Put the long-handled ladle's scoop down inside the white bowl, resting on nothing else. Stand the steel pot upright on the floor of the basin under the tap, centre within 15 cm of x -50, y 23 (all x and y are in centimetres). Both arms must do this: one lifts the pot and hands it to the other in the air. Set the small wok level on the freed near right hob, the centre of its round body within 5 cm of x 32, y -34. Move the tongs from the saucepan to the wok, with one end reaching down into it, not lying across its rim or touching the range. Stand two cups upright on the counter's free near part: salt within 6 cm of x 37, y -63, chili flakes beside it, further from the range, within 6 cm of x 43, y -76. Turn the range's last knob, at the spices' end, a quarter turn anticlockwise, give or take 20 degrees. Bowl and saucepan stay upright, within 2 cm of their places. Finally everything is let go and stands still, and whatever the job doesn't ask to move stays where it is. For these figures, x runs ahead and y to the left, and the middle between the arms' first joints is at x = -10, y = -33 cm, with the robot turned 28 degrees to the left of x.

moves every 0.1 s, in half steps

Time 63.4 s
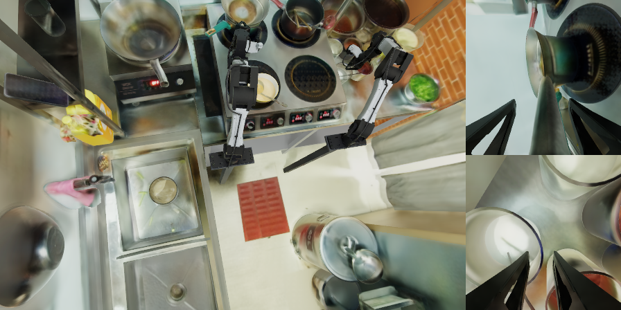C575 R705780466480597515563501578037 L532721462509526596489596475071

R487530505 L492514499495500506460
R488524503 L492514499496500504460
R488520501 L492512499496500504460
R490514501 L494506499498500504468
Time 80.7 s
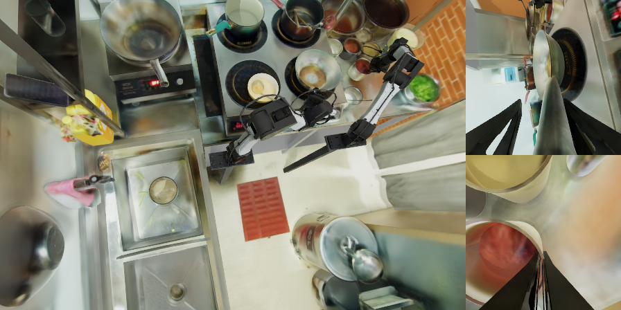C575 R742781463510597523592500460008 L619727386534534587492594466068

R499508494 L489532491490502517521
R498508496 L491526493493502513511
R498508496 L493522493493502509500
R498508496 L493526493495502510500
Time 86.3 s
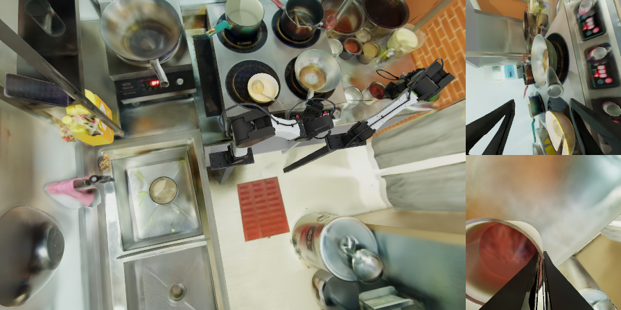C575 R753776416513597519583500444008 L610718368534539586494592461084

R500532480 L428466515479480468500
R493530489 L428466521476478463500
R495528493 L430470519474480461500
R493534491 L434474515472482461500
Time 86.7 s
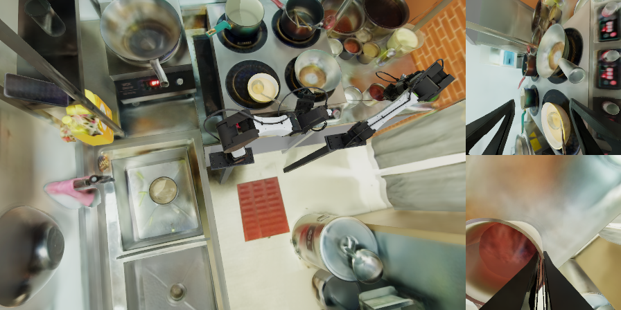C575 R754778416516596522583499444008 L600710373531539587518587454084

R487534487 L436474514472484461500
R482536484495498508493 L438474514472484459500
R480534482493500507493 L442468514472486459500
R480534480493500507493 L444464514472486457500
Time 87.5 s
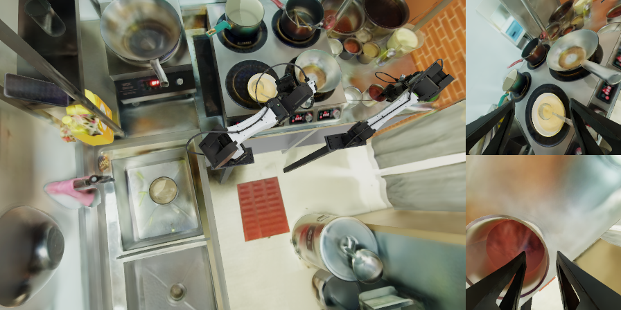C575 R754780416515596523583500444047 L580697382530545584563557448084

R482500476493500505500 L451462509473488453500
R486464477 L453466505473488453500
R486430477 L455472506472490455500
R492396481 L457476504474490455500
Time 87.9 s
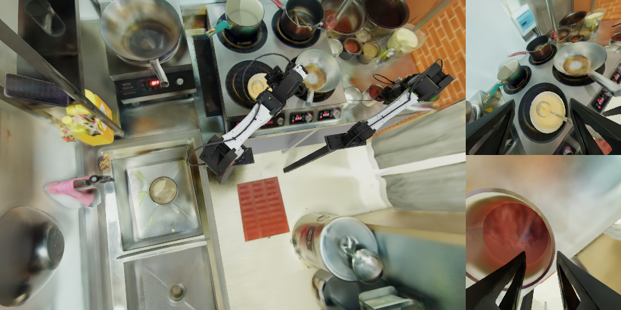C575 R750779413511597519583502445047 L571692387530547583580535451084

R501400490503500494500 L474484495481496466500
R480410500505496494500 L479488494483498468500
R455424504502492498500 L477488494483498466500
R445432505502492500500 L472486499485496468500
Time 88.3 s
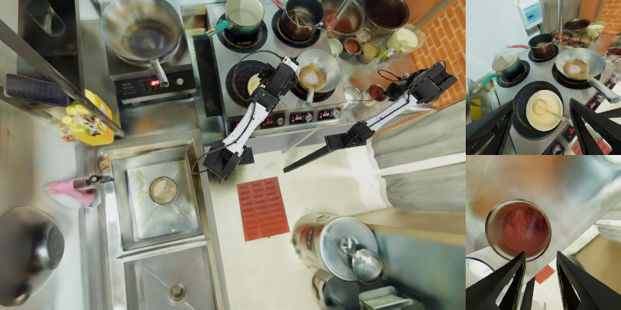C575 R747768412513597521584501446047 L565692390531550581588518455084

R434432521506488499500 L478482496487496471500
R428436533508488497500 L487482493491500473500
R422444534508488497500 L487484493490500475500
R422444536510488497500 L493486489494502481500
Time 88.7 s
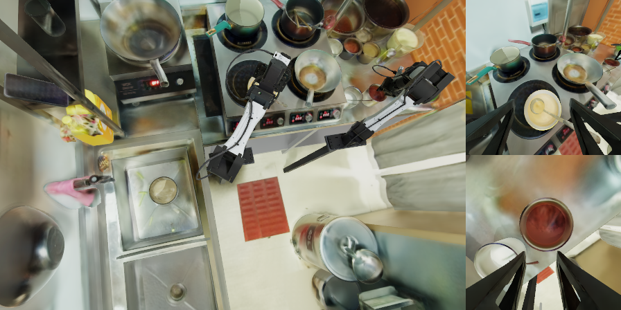C575 R736762417511596525588502453047 L561692391533550580591505459084

R424444537510490497500 L499486486497504488500
R426442537512490497500 L506486484499506492500
R426442537513492495500 L503484486500506496500
R424442535512492497500 L501486486502506496500
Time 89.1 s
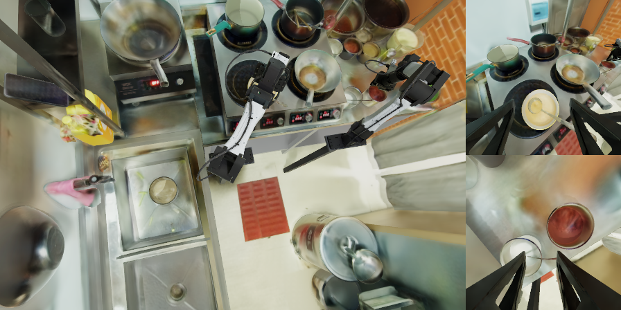C575 R723757423509595530592503461047 L561692391535551579591502459084

R426444535512492497500 L501484486502506496500
R428442535513492495500 L499486490
R426444533511492495500 L501492494
R427446531511492495500 L500500498
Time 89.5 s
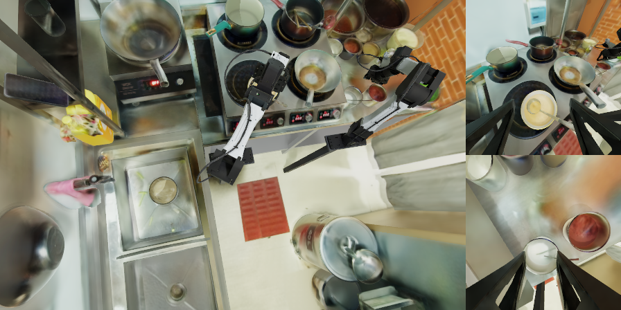C575 R710751429507593535595505469047 L561689390537549579590500457084

R431446531511492495495
R433446529511494495495
R433444529511494495500
R434440534513494493500
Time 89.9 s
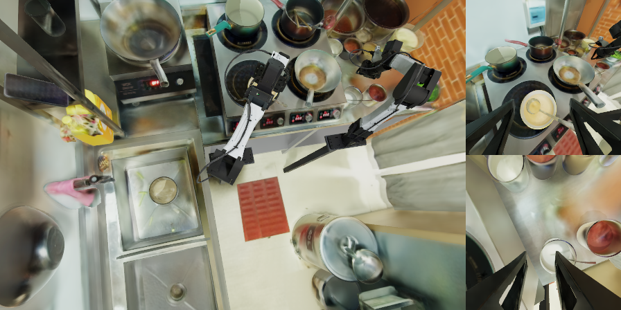C575 R696748434503593538597506477043 L562690389538549579590500457084

R436434538515494493500
R439430542517494492500
R439426546517494492500
R437426546517494492500
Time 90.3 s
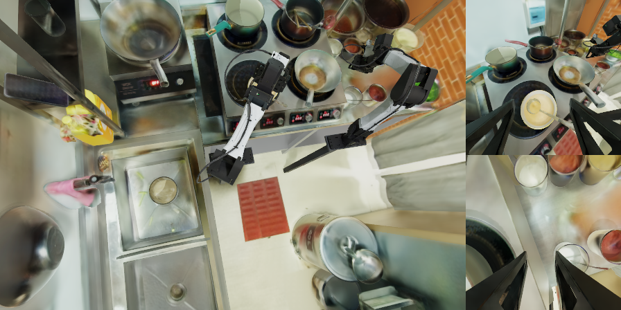C575 R684743439500591541599506485043 L561690390538549579590500457084

R439426544517494492500
R439430542517496492500
R438434540515496493500
R438436540515496493500
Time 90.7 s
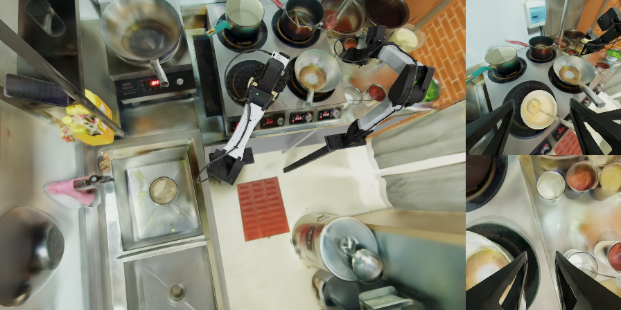C575 R671736445498588547600506493043 L561690390538549579590500456084

R437440542515494493500
R437448542513494493500
R438454540511494493500
R436452540511494493495
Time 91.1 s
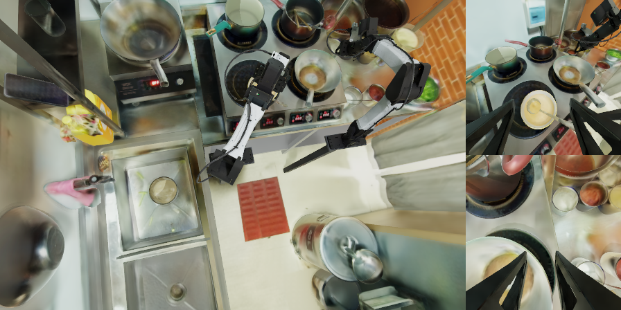C575 R659731451495586551600505501042 L561690390538549579590500456084

R436450540513494493495
R436448540513494495500
R436450540513494495500
R435450542513494495500
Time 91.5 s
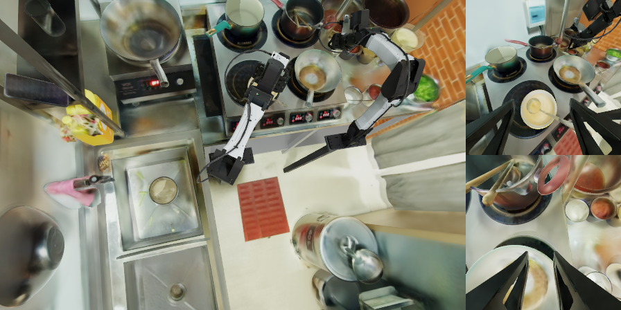C575 R647725457492584554600504508038 L561690389538549578590500456084

R436450540513494493500
R436450540511494493500
R442452536511496493500
R451456531511498495500
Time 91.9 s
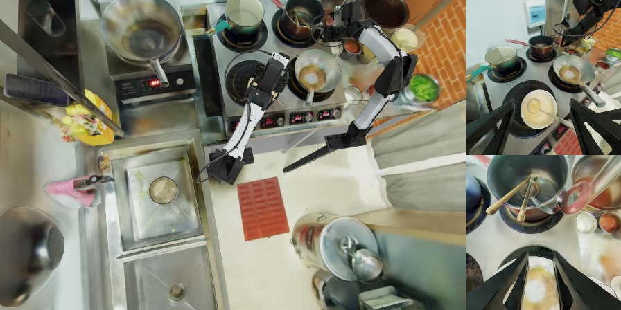C575 R635721463488581557599503516038 L561690389538549578590500456084

R464464522509500495500
R478470516509502495500
R484470517509502495500
R486470517508502497500
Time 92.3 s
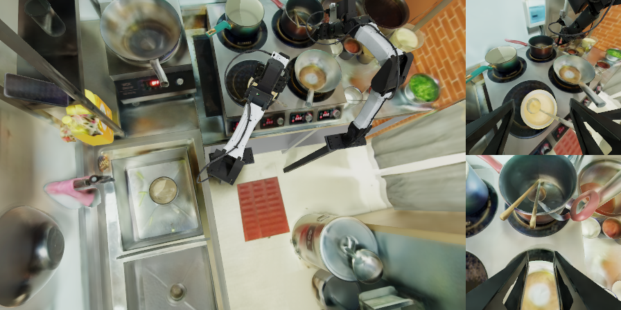C575 R630719465488581558598502518038 L561690389538549578590500456084

R484468518508502497500
R484470517508502497500
R484472515508502497500
R487472513508502497500
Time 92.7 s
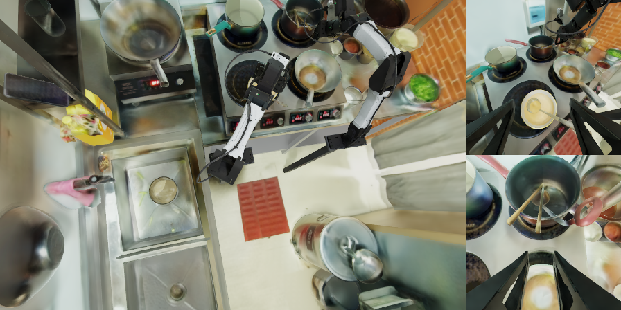C575 R627718467487580558598502520038 L561690389538549578590500456084

R489472513508502497500
R491472513508502497500
R495474512506502497500
R497476510506504497500
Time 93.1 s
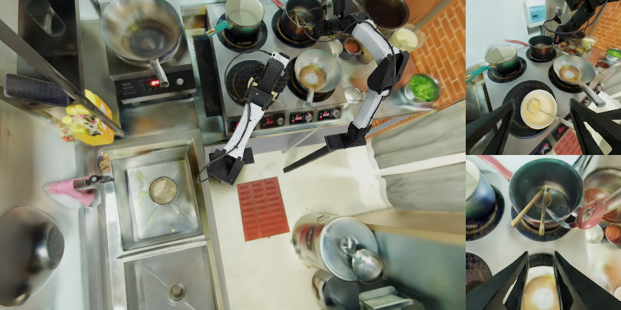C575 R625717467486580559598502521038 L561690389538549578590500456084

R499476508506504497500
R501478506506504497500
R501476506506504497500
R501476508508504497500
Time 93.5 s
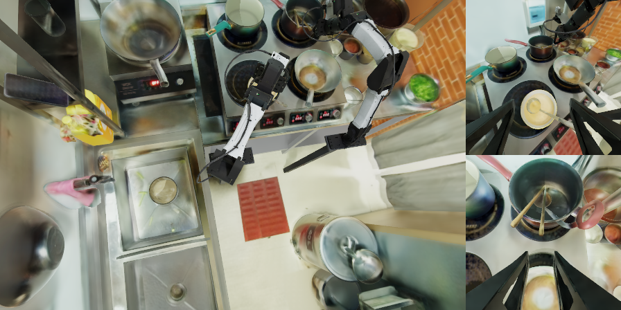C575 R625716468487580559598501520038 L561690389538549578590500456084

R501480506506504497500
R502488504
R502490504
R502496502
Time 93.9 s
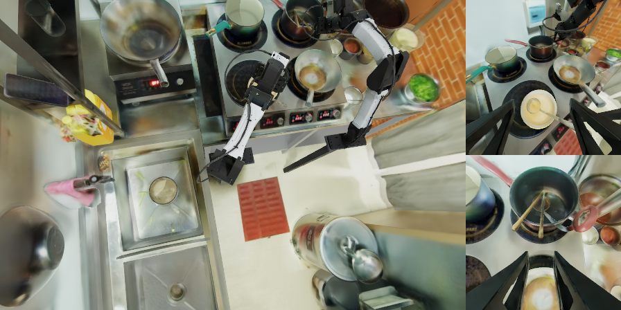C575 R625714468489578561598499519038 L561690389538549578590500456084

hold
R500504498
R500504498
R500504498
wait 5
R494524516502500500500
R489544529504502500500
R485564547504504500500
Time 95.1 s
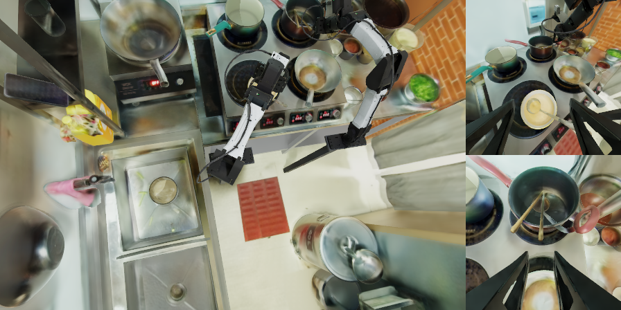C575 R624717470489578561598499519038 L561690390538549578590500456084

R484576557504506500500
R487552547506504503500
R489528547510502503500
R491506549514502505500
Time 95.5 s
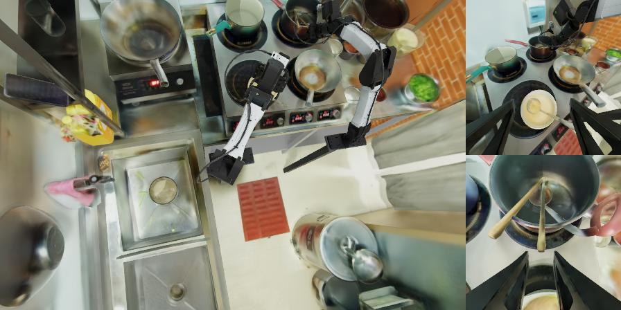C575 R623730475491580559598499517038 L561690390538549578590500456084

R491496549514502505500
R496498542512502503500
R499498532510502503500
R501496528508502503500
